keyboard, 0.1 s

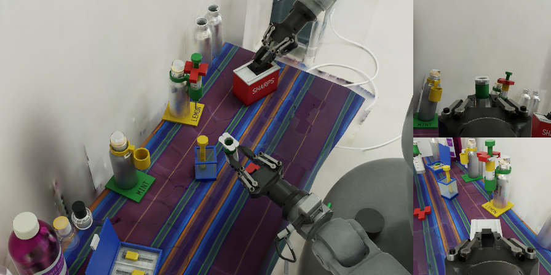R 127 969 1010, -66 58 -49, -60 0 80, 18. L 50 902 689, -68 -3 73, 72 -23 66, 25. Camera 1068, 0 78 62, 100 0 0

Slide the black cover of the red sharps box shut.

R> d2 w1 x18 L> x25
